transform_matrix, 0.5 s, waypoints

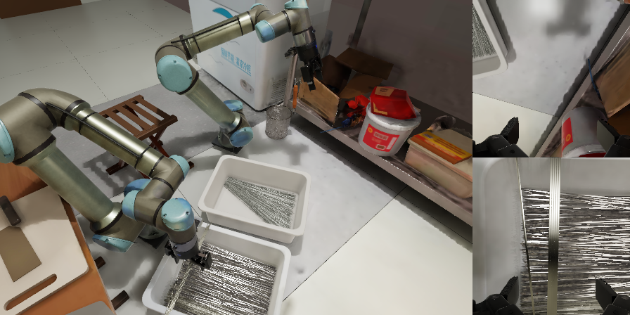R 273 -395 140, 0 0 -100, 97 23 0, 87. L 372 366 450, 46 -1 -89, 1 100 -1, 88. Camera 592 -638 1013, -36 61 -71, 86 51 0
right matrix: -0.232 0.973 0.003 0.273 0.973 0.232 0.004 -0.395 0.003 0.004 -1.000 0.140; gripper: 0.087
left matrix: -0.886 0.006 0.463 0.372 0.000 1.000 -0.013 0.366 -0.463 -0.011 -0.886 0.450; gripper: 0.088

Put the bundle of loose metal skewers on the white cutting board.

right matrix: -0.229 0.973 0.001 0.266 0.973 0.229 0.003 -0.402 0.003 0.001 -1.000 0.116
